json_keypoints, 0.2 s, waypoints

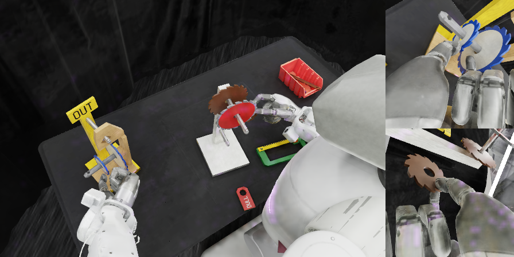R 439 -140 149, 37 93 8, -90 33 29, 0, tips -36 -91 190, -38 -97 192, -24 -78 98, -3 -82 92, 18 -87 80. L 510 371 164, 97 4 -22, 2 -100 -9, 20, tips -43 78 195, -43 106 195, -25 75 101, -5 78 96, 15 81 86. Camera 65 416 960, 44 -35 -83, -61 -80 1
{"right": {"points": [394.7, -250.7, 139.4, 447.8, -142.9, 146.2, 429.9, -136.3, 152.0], "thumb": [-36.1, -91.3, 190.0], "index": [-38.2, -97.4, 191.8], "middle": [-23.5, -77.7, 98.0], "ring": [-2.6, -81.6, 91.6], "little": [17.6, -86.6, 80.2]}, "left": {"points": [392.6, 365.6, 190.3, 510.0, 350.9, 162.1, 509.1, 390.6, 165.7], "thumb": [-43.5, 78.2, 195.2], "index": [-42.8, 105.7, 194.9], "middle": [-25.5, 75.1, 100.6], "ring": [-5.1, 77.5, 96.1], "little": [15.2, 80.5, 85.7]}}

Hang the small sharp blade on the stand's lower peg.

{"right": {"points": [394.9, -250.9, 139.4, 447.9, -143.0, 146.3, 430.0, -136.4, 152.1], "thumb": [-36.3, -91.0, 190.2], "index": [-38.1, -97.2, 191.6]}, "left": {"points": [392.7, 362.0, 190.0, 509.8, 346.5, 161.3, 509.3, 384.8, 164.4], "thumb": [-43.6, 77.9, 195.3], "ring": [-5.2, 77.6, 96.0]}}
